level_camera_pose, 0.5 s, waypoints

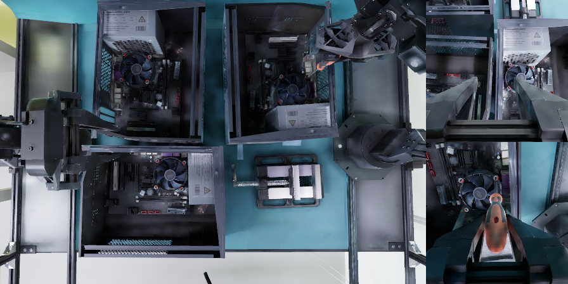R 280 585 218, -1 100 -2, 100 1 -6, 21. L -173 477 20, 71 71 1, 1 -1 -100, 41. Camera 830, 2 100 5, 100 -2 0
R570646304499600498600501494021 L457619255571571501501499400041

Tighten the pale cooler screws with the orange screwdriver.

R570646305499600500600501494000 L457619255571571501501499400042
